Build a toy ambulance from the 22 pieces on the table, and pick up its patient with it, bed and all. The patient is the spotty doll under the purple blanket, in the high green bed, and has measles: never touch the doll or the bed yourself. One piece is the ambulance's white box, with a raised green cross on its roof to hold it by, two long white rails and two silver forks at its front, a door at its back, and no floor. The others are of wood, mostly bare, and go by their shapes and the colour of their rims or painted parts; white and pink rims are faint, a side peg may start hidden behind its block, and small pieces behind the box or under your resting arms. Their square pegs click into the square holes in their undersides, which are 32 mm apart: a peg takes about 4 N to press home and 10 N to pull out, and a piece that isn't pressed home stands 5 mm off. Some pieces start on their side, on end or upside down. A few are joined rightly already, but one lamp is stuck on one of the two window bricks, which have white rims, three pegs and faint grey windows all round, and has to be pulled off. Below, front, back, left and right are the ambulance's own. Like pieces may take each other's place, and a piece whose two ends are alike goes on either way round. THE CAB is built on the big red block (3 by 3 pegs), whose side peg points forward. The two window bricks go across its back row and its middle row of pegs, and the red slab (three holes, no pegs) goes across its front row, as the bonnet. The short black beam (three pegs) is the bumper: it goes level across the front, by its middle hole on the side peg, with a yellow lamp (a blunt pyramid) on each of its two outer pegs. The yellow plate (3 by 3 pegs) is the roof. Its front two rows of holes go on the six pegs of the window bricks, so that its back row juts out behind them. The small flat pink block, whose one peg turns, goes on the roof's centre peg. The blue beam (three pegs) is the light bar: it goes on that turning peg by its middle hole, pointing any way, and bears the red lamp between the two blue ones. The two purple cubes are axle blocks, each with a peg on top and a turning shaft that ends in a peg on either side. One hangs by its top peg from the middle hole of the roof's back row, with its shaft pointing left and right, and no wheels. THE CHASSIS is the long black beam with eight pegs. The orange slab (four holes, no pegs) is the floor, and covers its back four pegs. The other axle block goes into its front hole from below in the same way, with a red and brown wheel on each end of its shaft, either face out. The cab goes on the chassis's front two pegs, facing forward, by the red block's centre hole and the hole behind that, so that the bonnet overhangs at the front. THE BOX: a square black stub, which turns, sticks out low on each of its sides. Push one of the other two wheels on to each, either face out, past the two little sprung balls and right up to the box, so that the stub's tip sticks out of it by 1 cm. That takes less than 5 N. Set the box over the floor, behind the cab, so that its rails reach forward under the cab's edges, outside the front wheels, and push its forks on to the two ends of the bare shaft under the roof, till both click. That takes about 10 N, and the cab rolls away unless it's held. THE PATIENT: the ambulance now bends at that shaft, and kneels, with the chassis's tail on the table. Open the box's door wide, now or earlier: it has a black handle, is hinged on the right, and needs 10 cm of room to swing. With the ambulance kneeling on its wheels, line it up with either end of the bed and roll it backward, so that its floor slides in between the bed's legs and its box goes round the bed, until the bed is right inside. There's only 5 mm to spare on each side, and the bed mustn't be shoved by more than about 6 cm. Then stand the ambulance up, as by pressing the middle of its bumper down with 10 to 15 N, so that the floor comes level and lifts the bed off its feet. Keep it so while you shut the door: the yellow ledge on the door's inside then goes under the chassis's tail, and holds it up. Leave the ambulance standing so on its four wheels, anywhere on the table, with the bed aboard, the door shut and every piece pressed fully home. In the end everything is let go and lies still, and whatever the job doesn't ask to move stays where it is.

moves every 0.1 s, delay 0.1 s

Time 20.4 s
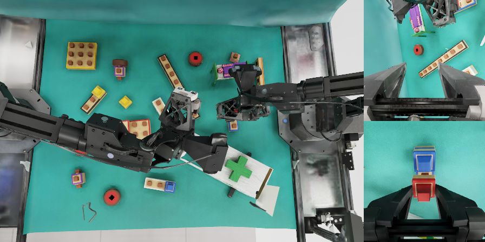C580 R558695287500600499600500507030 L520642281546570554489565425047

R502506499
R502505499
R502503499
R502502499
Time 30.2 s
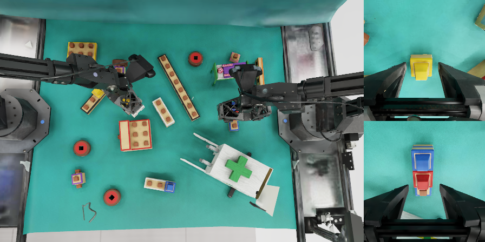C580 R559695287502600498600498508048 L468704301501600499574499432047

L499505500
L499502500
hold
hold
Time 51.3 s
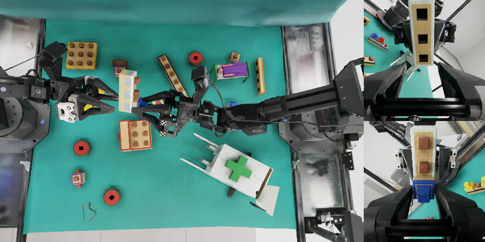C580 R484644283401501516512572568031 L473645285599500484488429430047

R500503499
R500503500
R500504500
R500504500
R500503499
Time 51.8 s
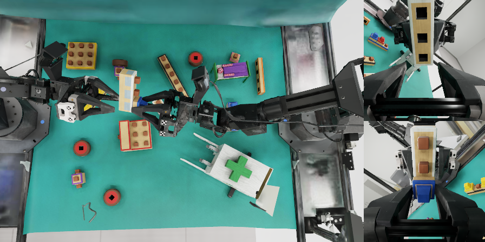C580 R484644283401500517512572569031 L473645285599500484488429430047

R501503499
R500502499
hold
hold
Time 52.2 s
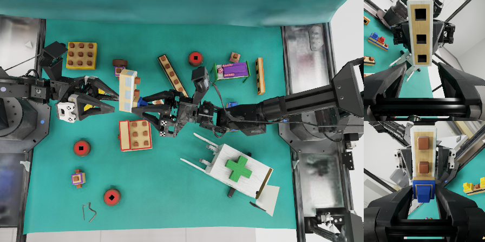C580 R484645283401500517512571569031 L473645285599500484488429430047

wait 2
L503499501498500501500
L505497503
L509496502
L513495501
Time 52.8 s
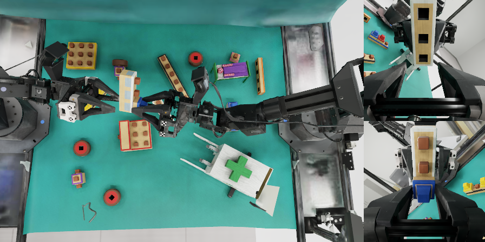C580 R484645283401500516512571570031 L473646285599501484490428432047

L516495499
L518494498
L517495499
L516495499
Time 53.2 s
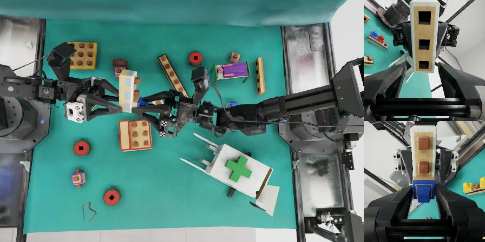C580 R484645283401500516512571570031 L477646285599502484490427432047

L513495500
L511494499
L507494501
L505494500
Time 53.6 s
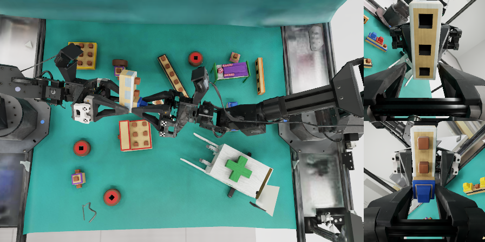C580 R484645283401500516512571570031 L481646284599502484490427432047

L504495501
L503494501
L503494500
L503493500
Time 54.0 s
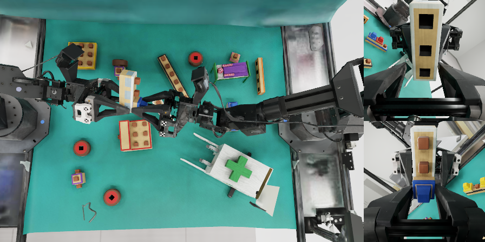C580 R484645283401500516512571570031 L481646284599502484490427432047

L502495500501500499460
L501497500500500499460
L501497499500500499466
L501498501500500499470
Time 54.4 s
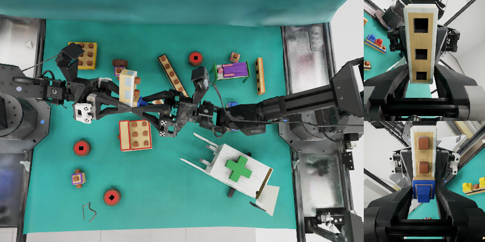C580 R484645283401501517512571570031 L482645284599501484490428432031

L500499500500500500470
L500498500500500500470
R502496498 L497501501
R503491499499499501490 L495503501500499501490
R504491498 L494503501
R504492497 L493503501
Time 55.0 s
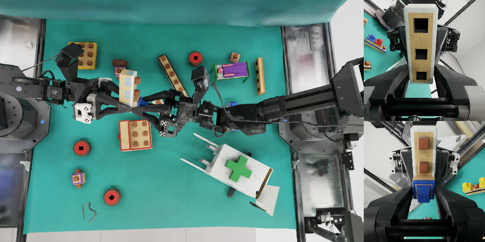C580 R484645283401501516512570570031 L482645284599501484490428432031

R505494496 L492504502
R506493496 L491505501
R507495496 L491506501
R507495497 L492505502
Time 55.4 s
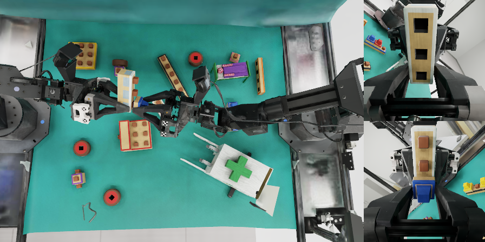C580 R485645283401501516512571570031 L481644284599500484489428432031

R507494497 L492505502
R506494498 L492505502
R506495498 L492506503
R506496496 L492506503
